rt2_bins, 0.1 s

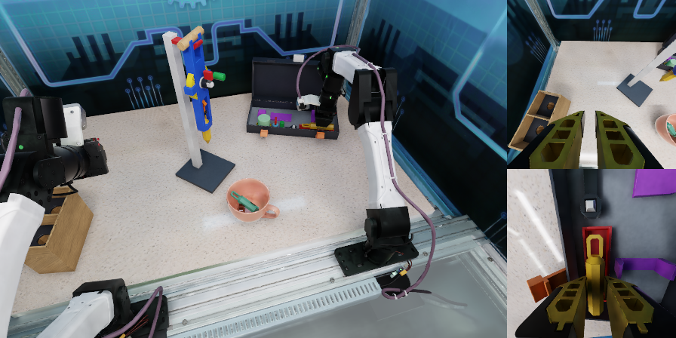R 477 -361 36, -3 13 -99, 92 -38 -8, 22. L 248 286 277, 77 1 -64, 0 -100 0, 15. Camera -225 73 694, 64 -17 -75, -26 -96 0

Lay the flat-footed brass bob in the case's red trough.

0 128 128 127 128 128 128 255 128 128 128 128 128 128 216
